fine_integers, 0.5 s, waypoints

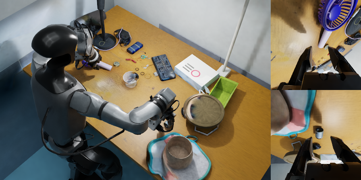R 251 -305 62, 21 -2 -98, 4 100 -1, 47. L 275 121 64, 40 5 -92, 79 48 37, 42. Camera -325 -666 1120, 45 42 -79, 68 -73 0
25100,-30512,6248,591,29288,-195,4713,27460,12081,6431,14035,24107,3561,4152

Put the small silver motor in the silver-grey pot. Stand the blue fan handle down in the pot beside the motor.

25076,-30519,6220,592,29298,-197,4598,28240,14186,6318,17072,22247,5913,4132
